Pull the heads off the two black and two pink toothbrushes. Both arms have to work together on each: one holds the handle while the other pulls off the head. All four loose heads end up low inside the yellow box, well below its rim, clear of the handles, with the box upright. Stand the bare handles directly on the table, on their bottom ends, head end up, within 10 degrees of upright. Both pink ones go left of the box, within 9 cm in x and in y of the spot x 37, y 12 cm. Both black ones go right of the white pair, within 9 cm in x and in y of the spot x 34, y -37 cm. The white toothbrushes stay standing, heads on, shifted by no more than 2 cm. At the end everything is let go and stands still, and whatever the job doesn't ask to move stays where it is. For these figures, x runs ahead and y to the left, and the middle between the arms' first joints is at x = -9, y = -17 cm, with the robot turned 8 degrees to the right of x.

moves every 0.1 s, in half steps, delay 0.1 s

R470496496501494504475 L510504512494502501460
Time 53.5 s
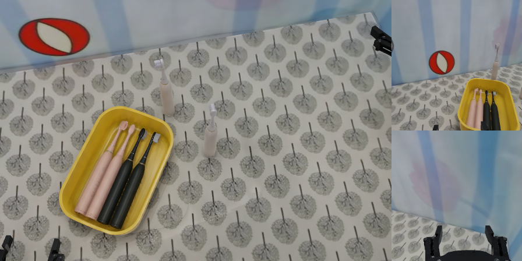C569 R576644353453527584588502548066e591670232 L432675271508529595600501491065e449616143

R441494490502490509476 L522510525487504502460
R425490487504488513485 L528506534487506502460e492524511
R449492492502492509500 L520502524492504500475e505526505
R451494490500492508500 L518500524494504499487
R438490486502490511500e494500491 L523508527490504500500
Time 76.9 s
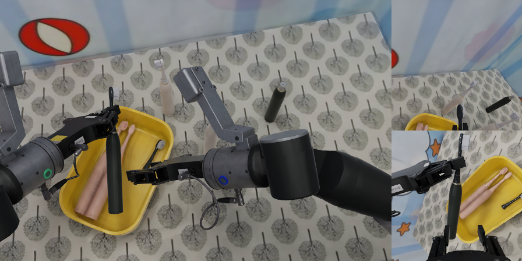C569 R472666298424564511562566542046e593658270 L463659322548551572584451479009e398605205

R471496515 L497496495
R471510511
R471514504e485492513
R477512504498500502500e489492514
R483510505
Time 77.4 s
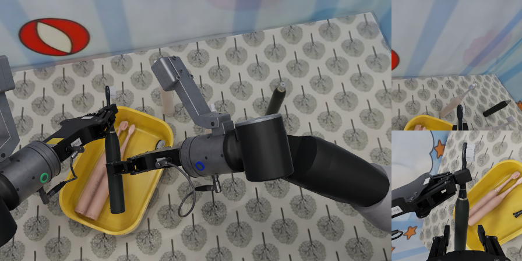C569 R465668300423564509561567541046e587657273 L463659322547550572584450480009e398604203

R487508506
R487504504
R487504504
R485504503498500500500
R487506504
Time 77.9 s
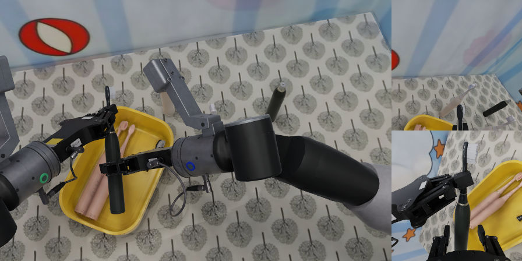C569 R462670300424564509561568541046e585657274 L463659322547550572584450480009e398604203

R491502504
R495500503
R497498504
hold
hold
hold
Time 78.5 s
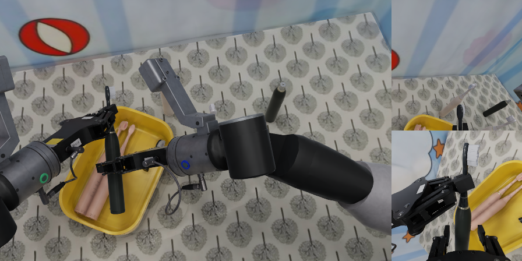C569 R461670301424564509561568541046e584657274 L463659322547550572584450480009e398604203

hold
hold
R498498500500500500460
R498496498500500500460
R498496498500500500467
R500498498500500500477
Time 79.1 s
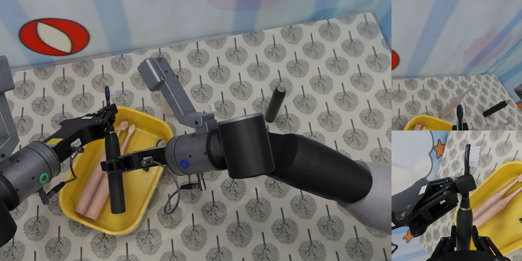C569 R461670301424564509561568541024e583657275 L463659322547550573584450480009e398604203

R499500496500500500477 L499498504
R500502492500500500477 L498496508
R500504488 L500494512
R501506484 L499492516
R500506482 L497490516
